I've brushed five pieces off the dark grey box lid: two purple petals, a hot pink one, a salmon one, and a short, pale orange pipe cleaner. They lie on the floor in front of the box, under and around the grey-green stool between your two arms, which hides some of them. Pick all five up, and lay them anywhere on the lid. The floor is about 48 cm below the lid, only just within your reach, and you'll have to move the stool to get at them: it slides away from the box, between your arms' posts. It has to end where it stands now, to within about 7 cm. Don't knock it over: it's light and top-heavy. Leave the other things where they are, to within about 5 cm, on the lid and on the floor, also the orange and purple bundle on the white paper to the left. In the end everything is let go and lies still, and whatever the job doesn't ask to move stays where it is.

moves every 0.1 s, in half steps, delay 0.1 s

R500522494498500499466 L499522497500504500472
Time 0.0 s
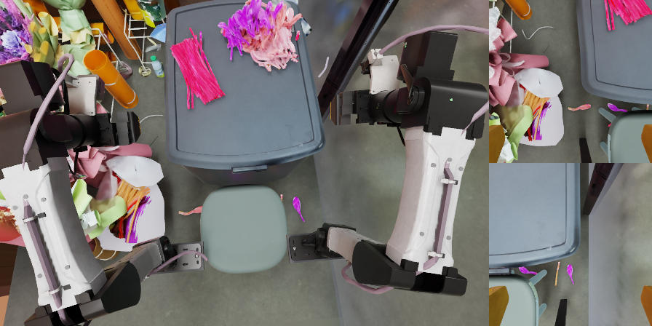C571 R561632323498588548600497509094 L424631313496586551600501505094

R500542487494498500466 L498542495497508501472
R499560480492498499482 L500562489497514501487
R498564476494498498500 L500566487501520503500
R499566474495498496500 L499568485501522503500
R501568473495496496500 L501568485501524503500
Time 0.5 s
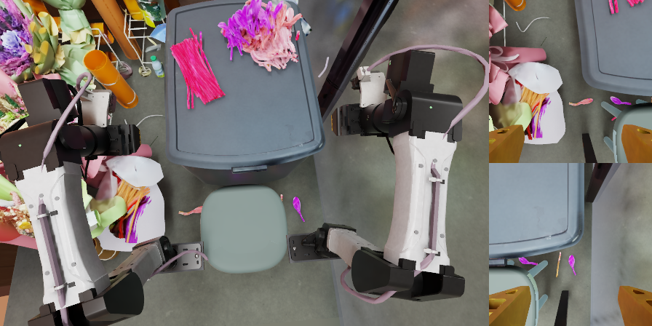C571 R561644320497591541599499510061 L424644311499588547600502500066

R503570474493496495500 L501570485501524503500
R501570473493496495500 L501570485504524501500
R503568474495496496500 L503570486504524501500
R503570474495498496500 L503570486504524501500
R505568474495498496500 L502568488504524501500
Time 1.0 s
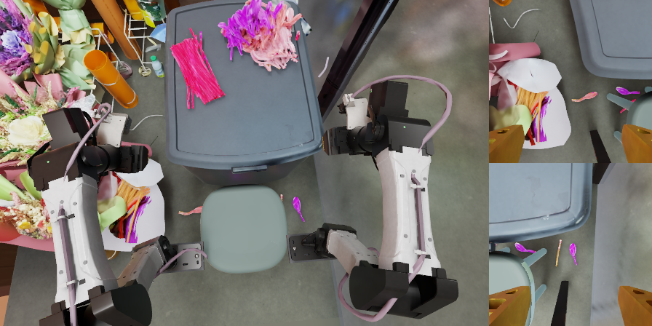C571 R560663314496594533599500513061 L423664308503589545599503487066

R507570475493498495500 L502570488504524501500
R509572476493498495500 L504570489504524501500
R509570476495498496500 L505570487502524501500
R510572474495498496500 L503570486504524501500
R510570474495496496500 L502572488504524501500
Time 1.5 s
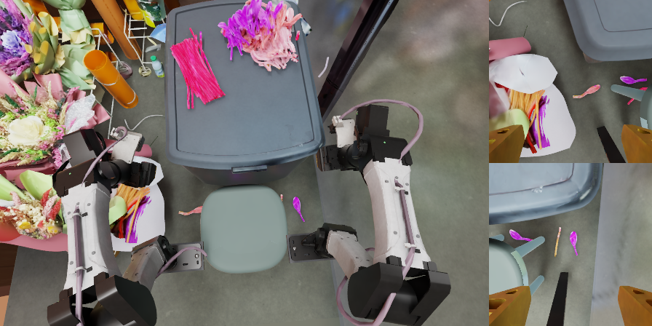C571 R560681308496596526599500515061 L423681305507590543597504475066

R510570474495496496500 L503572486502524501500
R510572474495496496500 L505574487502524501500
R510574474495496496500 L505578487500524500500
R512572474492496497500 L506578485500524500500
R512574474491496497500 L506578485500524500500
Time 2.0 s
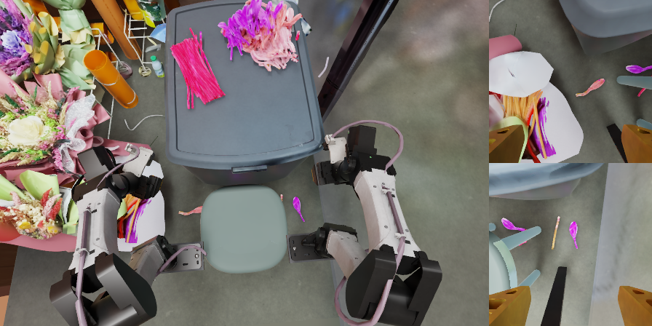C571 R561697302496598522598500517061 L422698301510591541593506463066

R510578474490496498500 L506578483501524498500
R509578471490496498500 L507578481501524498500
R509580469490494498500 L507578481501524498500
R509580471492494499500 L509578482500524500500
R509578471490494498500 L511578481500524500500
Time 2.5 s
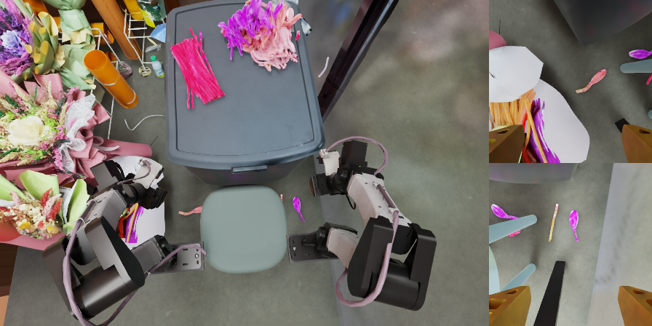C571 R562715298496599516598501520061 L422716298514592538587507452066

R506578472490494498500 L512578479498524499500
R505580474490494498500 L512580479498524499500
R506580472490494498500 L513578481499524497500
R505580476489494500500 L515578482499524497500
R501582479489494500500 L517578483498524499500
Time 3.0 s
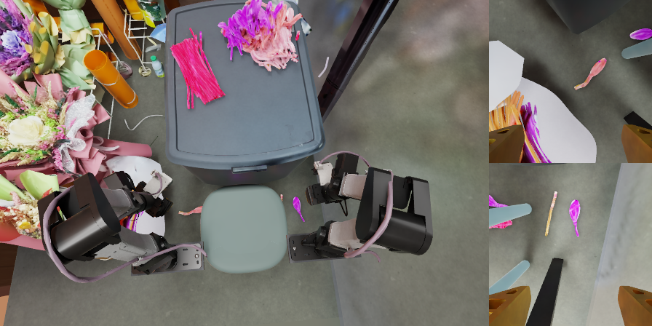C571 R563732294495599511597502523061 L423734294516593534580508441066

R500580483489494500500 L519578484498522499500
R495582483490494498500 L523580485498522499500
R494582487492494499500 L523580489497522501500
R494580493494494498500 L521580491497522503500
R494580504498492499500 L516580502498522506500
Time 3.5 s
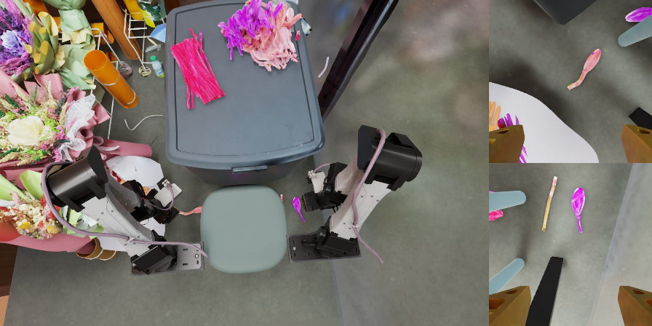C571 R562750290495600505597504525061 L427751290519594529573507432066

R494582511501492498500 L512582509500522506500
R493582508500492500500 L514582507500522506500
R490582505500492500500 L515582506500520506500
R492582505503492499500 L515584506499520508500
R490582505503492499500 L513582505501518509500
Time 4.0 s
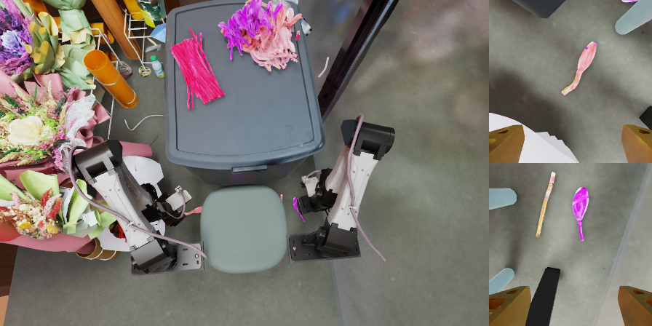C571 R561768291495600507596503529061 L430769290518595526563509423066

R492584504502492501500 L511584504501518509500
R494584504504492501500 L512584502499518508500
R496584505506492502500 L511584504501518509500
R497584503508492503500 L505584508503516510500
R499584502508494503500 L504586506503514510500
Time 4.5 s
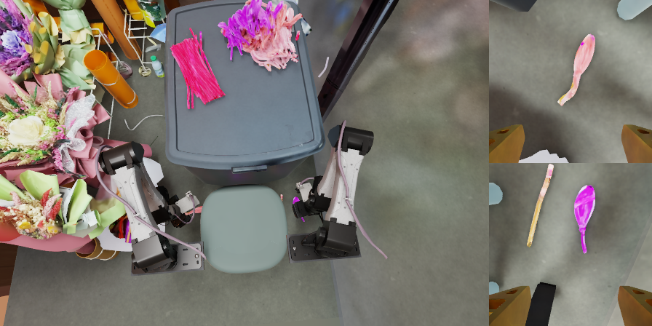C571 R560786290495600508594502533061 L432787290515596523555512417066

R502582501509494505500 L502584505503514510500
R502582501509496505500 L497584508502514511500
R501580503509496505500 L493580508502512511500
R499570502509496505500 L490570509503510510500
R500556506509496503500 L492558505501510509500
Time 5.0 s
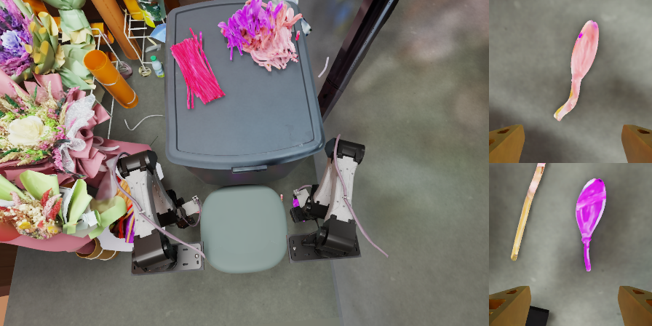C571 R560803288493599511594503535061 L431804291510597524549516414066

R499548508508496503500 L495548502500508506500
R498540512508496503500 L495542502500508506500
R498534512506498502500 L496536500498506506500
R499524508 L498526499499506504500
R499522508 L497522501499506502500
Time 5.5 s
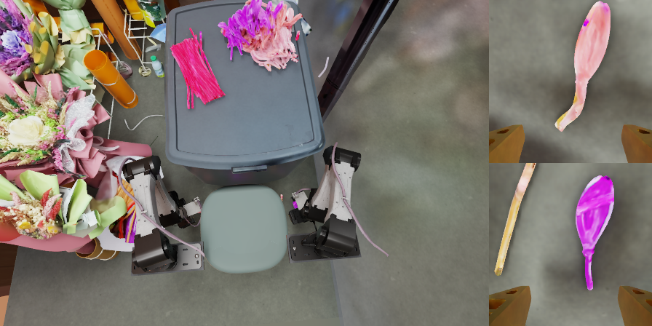C571 R560811289493599514593502536061 L429811292506597524546518413066

R498520506 L498522499499506502500
R497522503 L498524499
R496518500 L499522497499504502500
R496518500 L499522497
R495520502 L498522499499504504500
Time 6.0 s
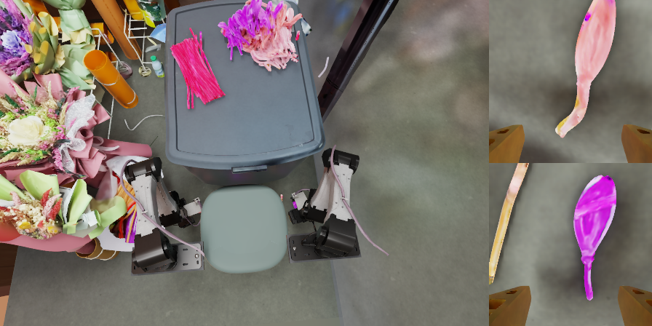C571 R560815289493599514593502536061 L429815293505597524545519413066

R496516505 L499516497
R497510503 L499510497
R497504503 L501508498
R497504503 L503506499
R495504502 L503506497
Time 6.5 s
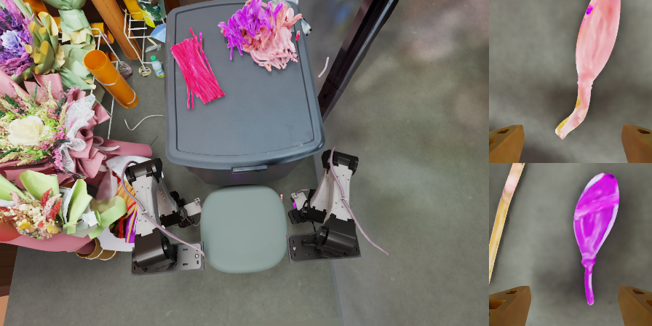C571 R560816290493599514593502536061 L428816293504597523544519412066

R495504502 L503506497
R497502501 L503506497
R497502501 L503504499
hold
hold
hold
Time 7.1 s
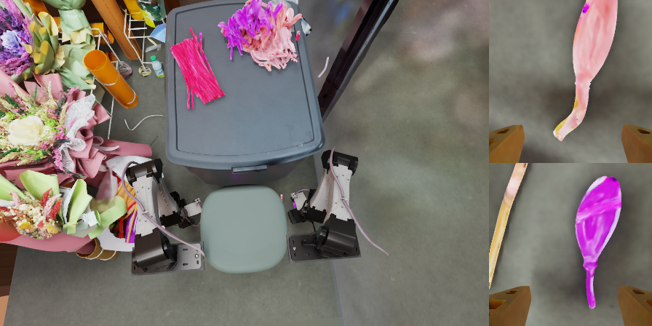C571 R560817290492599514593502536061 L428817292504597523543519412066

hold
R503508503 L506506500501500498492
R506516507 L508512501501498498492
R508522512499500497500 L511518500
R510524512500502496500 L511520500500498496500
R512522513 L508520501500496496500
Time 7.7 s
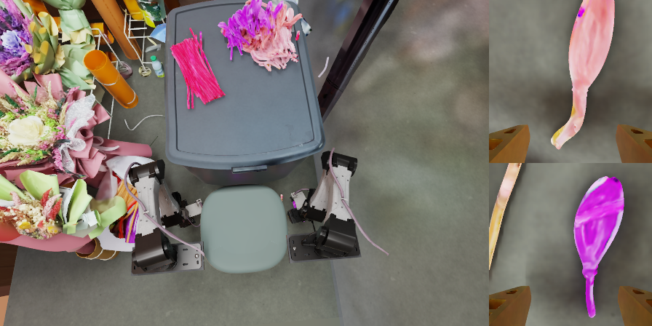C571 R560820292491599514593503536061 L429820292504597523542519411059

R512520509498502495500 L509518503500496496500
R513518505496502494500 L509516503500496496500
R513518505498502493500 L509516503500494494500
R511518504498502493500 L508518503501494496500
R509518499498502495500 L506518502501496496500
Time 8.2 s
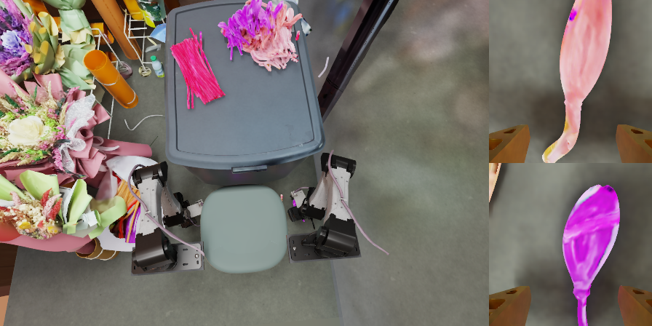C571 R561824293492599513593502536061 L430824293505597522542518411059

R509512499498504495500 L506512500
R509512499500504496500 L504510501
R509514499 L503512503
R508512496 L503510503
R506510496 L504510501
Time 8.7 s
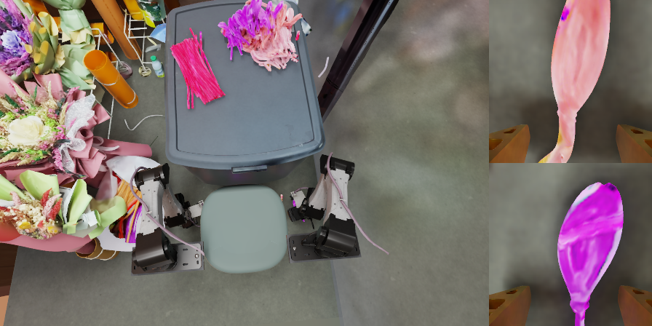C571 R561827293493599513593502536061 L431827292505597522542518411059

R507510498 L504510500
R505508498 L504508500
R506508496 L504508500
R506508496 L504508500
R506508496 L504508501
R506508496 L504508501
R506508496 L504508500
R506508496 L504508500
R506508496 L504508500
R506508496498502495460 L504508500501496496460
R506508496498502495460 L504508501501496496460
R495506490497502503460 L498506510503496499464
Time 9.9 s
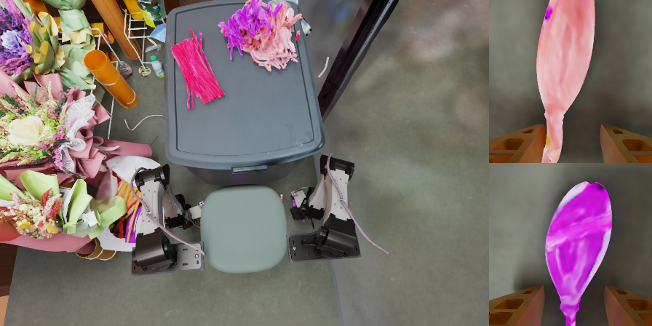C571 R563827294496599514593499536024 L431827292506597522542518411020

R493506489497502503477 L503504499499496497481
R493506489497502503481 L504502495499496497485
R493506489497502503481 L503502497499496497485
R493506489497502503481 L504502495499496497485
R493506489 L504502495
R493506489 L504502495
R493506489 L504502495
R493506489 L504502495
R493506489 L504502495
R495506490 L504502495
R493506489 L504502495
R493506489 L504502495
R493494485502502501490 L504486495498496495490
R494480483504504500490 L507470494498496493490
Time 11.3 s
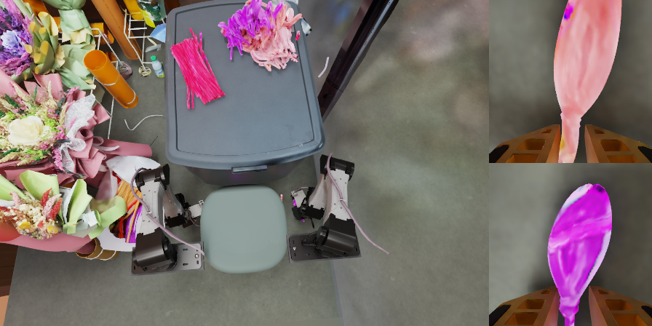C571 R563827294496599514593499536020 L431828293506597523543518412016

R491446473509504499490 L510430495497492486490
R490416462511506498490 L514394497497488480490
R494392470510506497490 L509366521501484479490
R500382489510506497490 L505356534505480481490
R505378510505504498490 L507352528504478482490
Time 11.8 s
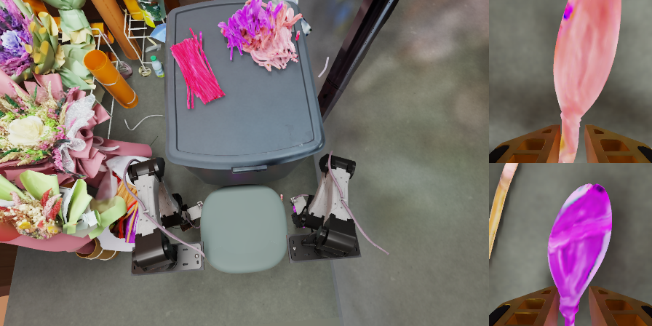C571 R560812286498598520594495535019 L435809287515598516548507412015

R507378515 L506352517501476481490
R506374524496506499490 L505352510498474482490
R504370529494506498490 L500352513499474485490
R505364532492506497490 L497352508499474487490
R508360531491506495490 L497354503497472486490
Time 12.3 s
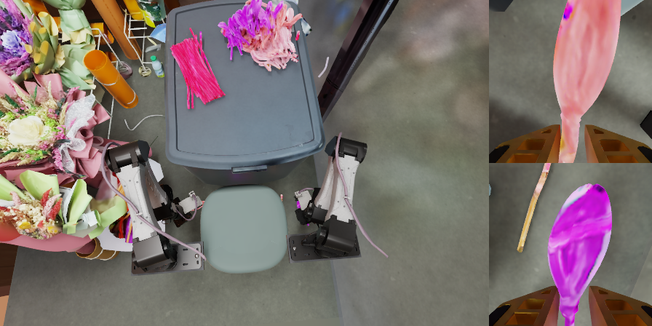C571 R560786288496599515594499534019 L436780288522597514558499419015

R512358526491506495490 L497354501499470487490
R514358526496506494490 L499354504502470490490
R517358523500506496490 L502356501502470490490
R516358519500506496490 L504356500503470491490
R517358517504506495490 L509360503505468491490
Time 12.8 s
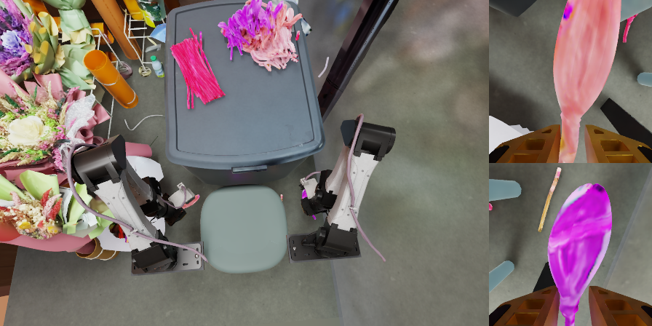C571 R560756289494600503594505533019 L437750285527596511570489429015

R518360520508508495490 L514362509507466494490
R517362523513508494490 L522366517507464494490
R511364528513508494490 L526368527508464495490
R503368537515510495490 L534374536508464496490
R501368556519510494490 L531378554510462497490
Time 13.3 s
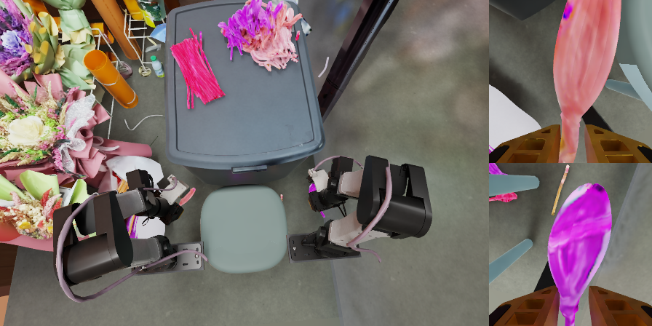C571 R560727287493600499595507530019 L442722283528595512580484443015

R492372574521508495490 L529388571509458499490
R486378578519508494490 L529402572504456500490
R479396580517508495490 L526420574502458501490
R477408579514510497490 L524432573501458503490
R475424578512510496490 L522446574499460504490
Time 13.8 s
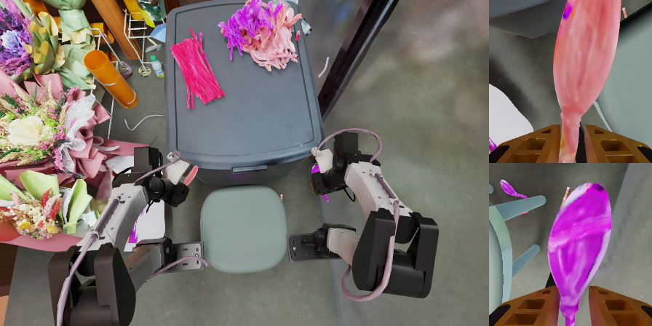C571 R557706298494600505595504530019 L449705295526595518588484456015

R475436578510510497490 L522458572496462505490
R474452576506510496490 L522466574496462505490
R472458577506510496490 L523468577495462507490
R471466579506508496490 L522472579497464508490
R471470579506508496490 L521476580497464508490
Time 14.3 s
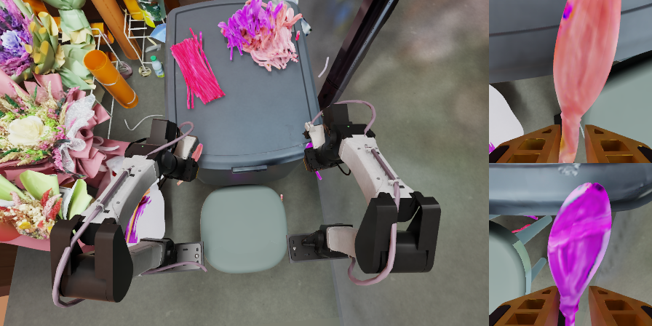C571 R549695315493599508596505528019 L457697311520596517595484475015

R470476581506510496490 L521480580497464508490
R468480580507510494490 L521484580497464508490
R468486580507510494490 L523486581498464510490
R468492580505510493490 L523488581498462510490
R468500580504512495490 L523492581498460510490
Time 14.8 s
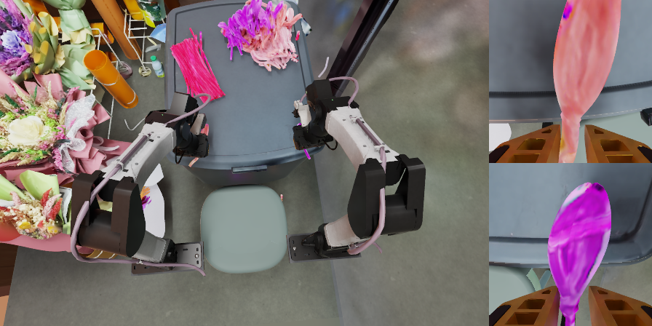C571 R542694330494599509597504526019 L464696326514598515599487493015

R468506580506512496490 L521496582498458510490
R471514572507514494490 L520502578498456512490
R475518568508514495490 L519504571498456512490
R485510548508512495490 L507502550500466511490
R491506537508510495490 L503502539501468509490
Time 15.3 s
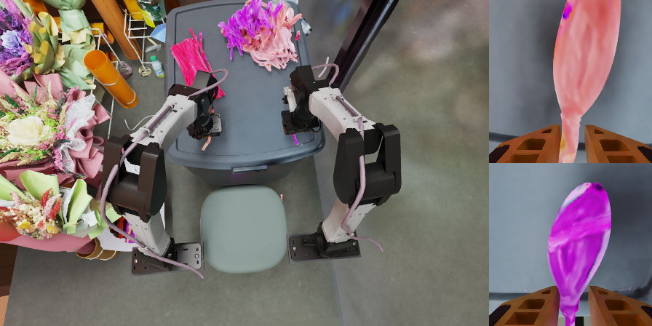C571 R536699342495600508598503520019 L470699340506599511599493515015

R491506537508510495490 L500502534500468511490
R491508537508508495490 L501506532500470511490
R493510531508508495490 L499508527500472511490
R494508528508506495490 L494508521501476509490
R495506526508506495490 L494508521504482508490
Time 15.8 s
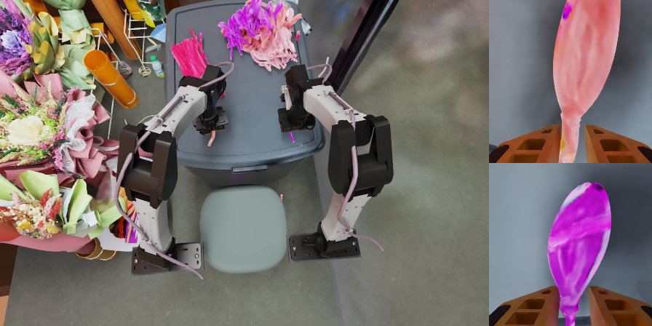C571 R534702346496600509599502516019 L472701344500600508595497530015

R497508525508504496490 L494510517504488506490
R498508523508504496490 L493510514504492506490
R499506521506502496490 L493506512504494506490
R500508517506502496490 L493508514504496506490
R499508519506502496490 L494510517505496504490
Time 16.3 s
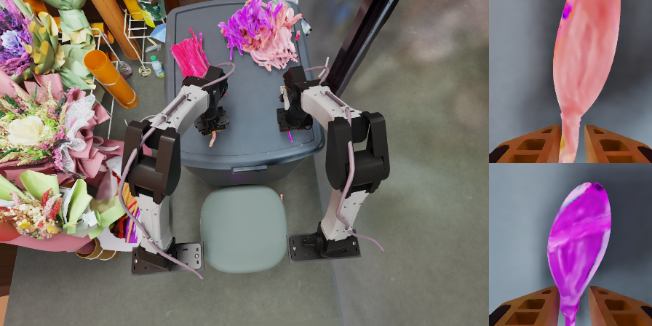C571 R534706347496600509599502516019 L471705344499600506594499534015

R500504517506502496490 L494506517507496505490
R500504513506502496490 L494502517507496505490
R501502515506502496490 L494500515507496505490
R500500513506502496490 L494500515507496505490
R501500509504502495490 L493500514507498505490
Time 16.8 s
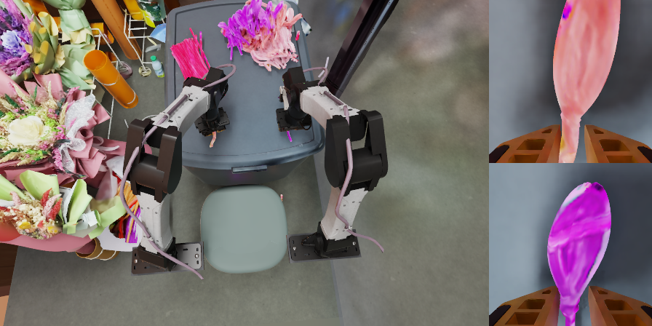C571 R534707348496599510599502516019 L471706344498600506594500534015

R500498511506502496490 L493498512507498505490
R500498511506502496490 L493498512507498505490
R501498509504502495490 L492498510505498504490
R500500504 L492498510505498504490
R500498504 L493498508505498504490
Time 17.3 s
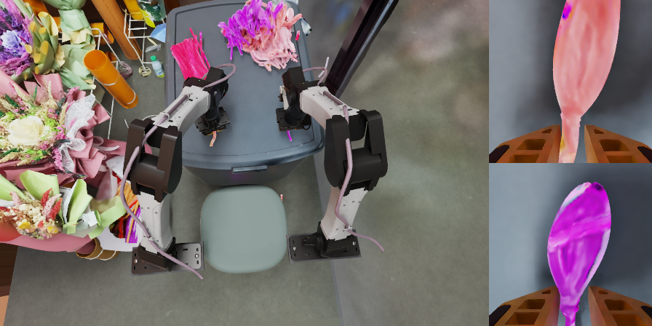C571 R534707349497599511599501515019 L471706345498600507594500534015

R500498504 L495498507
R500498504 L495498502
R499496504
R499498504
R499498504
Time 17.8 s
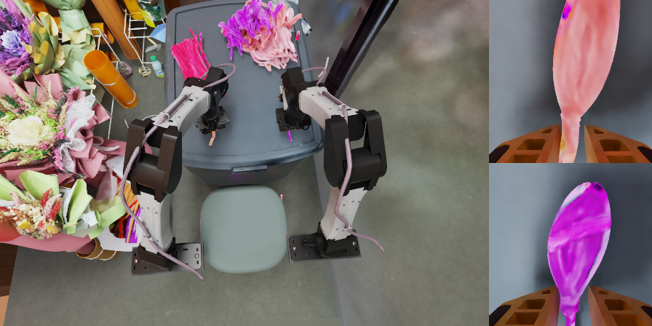C571 R534707349499599511599500515019 L470706346496600509594500535015

R499498504
hold
hold
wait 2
R500500500500500500540 L501500498498500499540
R500500500500500500540 L501500498498500499540
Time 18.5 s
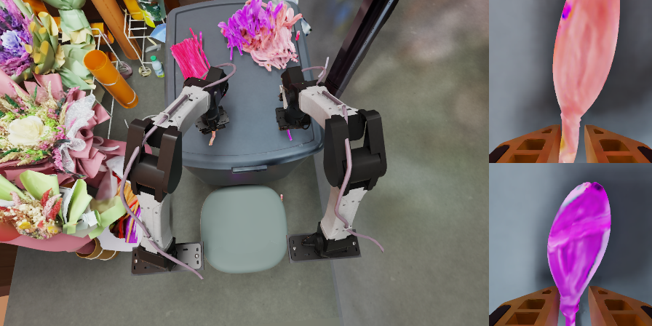C571 R534707349499599512599500515029 L470706346496600509594500535027

R500500500500500500540 L501500498500500500540
R500500500500500500520 L501500498500500500530
R500500500500500500513 L501500498500500500522
L501500498500500500508
hold
